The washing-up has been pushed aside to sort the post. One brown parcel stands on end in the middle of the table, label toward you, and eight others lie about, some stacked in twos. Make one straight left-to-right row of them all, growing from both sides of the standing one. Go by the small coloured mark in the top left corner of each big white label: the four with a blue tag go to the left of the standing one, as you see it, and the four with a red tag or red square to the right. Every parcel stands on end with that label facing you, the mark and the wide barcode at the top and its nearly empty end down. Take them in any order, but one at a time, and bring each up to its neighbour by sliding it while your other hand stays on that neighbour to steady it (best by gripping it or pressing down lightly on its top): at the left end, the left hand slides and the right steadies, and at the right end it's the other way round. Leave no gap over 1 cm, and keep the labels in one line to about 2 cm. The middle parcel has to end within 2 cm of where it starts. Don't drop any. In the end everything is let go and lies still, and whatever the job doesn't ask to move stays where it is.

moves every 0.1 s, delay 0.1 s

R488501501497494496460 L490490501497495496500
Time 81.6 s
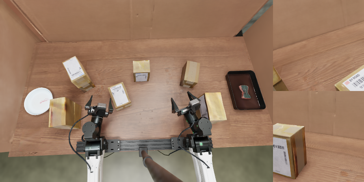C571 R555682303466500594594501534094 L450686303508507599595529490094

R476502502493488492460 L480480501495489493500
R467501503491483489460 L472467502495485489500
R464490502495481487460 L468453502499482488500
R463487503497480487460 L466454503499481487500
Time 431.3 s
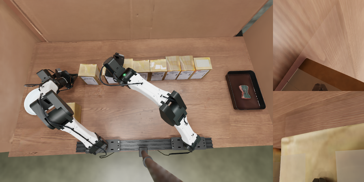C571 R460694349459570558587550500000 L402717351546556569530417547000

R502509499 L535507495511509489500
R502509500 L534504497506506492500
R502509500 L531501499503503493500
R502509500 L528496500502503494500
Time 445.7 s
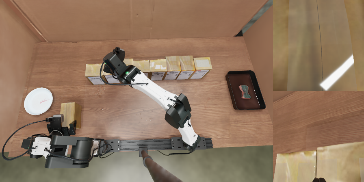C571 R460679350455563563583556503000 L398711275504572569600496499093

L500507503499495502500
L500509503499495502500
L500509502498494502500
L500509501498495501500
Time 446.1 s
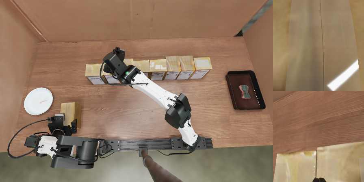C571 R460679350455563563583556503000 L397712277497571570600502503093

L502507500498496498500
L502505500499498497500
L501504499
L500504498
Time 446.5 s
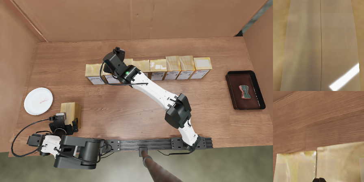C571 R460679350455563563583556503000 L398713278496571570600501505093

L500504498
L500504498
L500504498
L500504498
L500504499
L500504499
L500503499
L500502499
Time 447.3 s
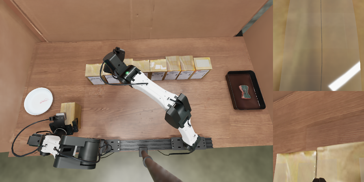C571 R460679350455563563583556503000 L398714278496571570600501505093

hold
hold
hold
hold
R509498509499493503500 L500500500500500500474
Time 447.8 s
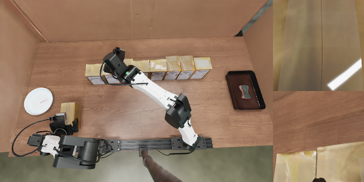C571 R460679350455563563583556503000 L398714278496572570600500506093

R519495518499487505500 L500500500500500500474
R532491520499482508500 L500493500500500500487
R537484517500478510500 L500487500500500500490
R535481502502474511500 L499480500500500501490
